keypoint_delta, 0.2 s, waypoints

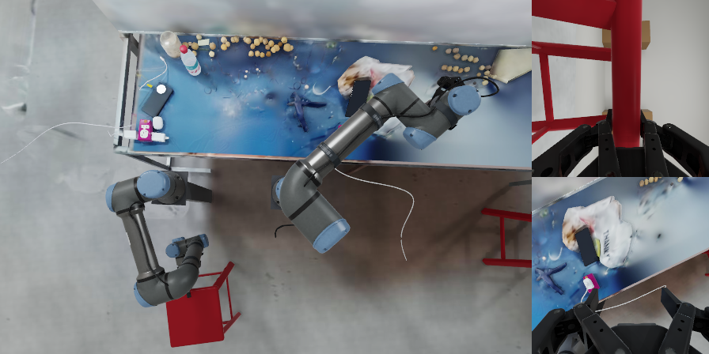R 516 1121 342, 9 98 18, 88 0 -47, 88. L -472 1876 -453, 24 1 -97, 0 -100 -1, 37. Camera 1540, -2 99 11, 100 2 0

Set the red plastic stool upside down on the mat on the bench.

R500500500506499498497499502 L500490500500534500500461500
